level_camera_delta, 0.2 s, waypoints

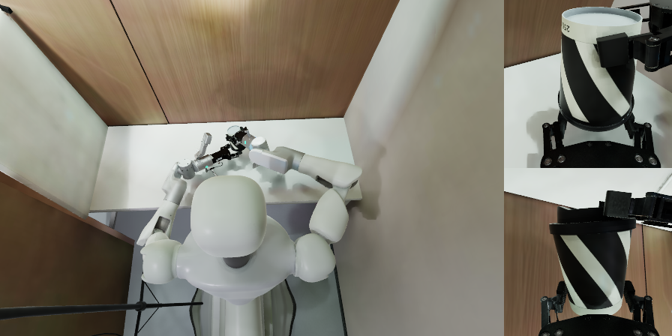R -79 1011 700, -45 57 69, -84 0 -55, 70. L -82 1102 667, 86 12 50, 51 -39 -77, 69. Camera 1230, 0 89 45, 100 0 0

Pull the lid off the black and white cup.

R501498503491501494501 L491504514516500511459
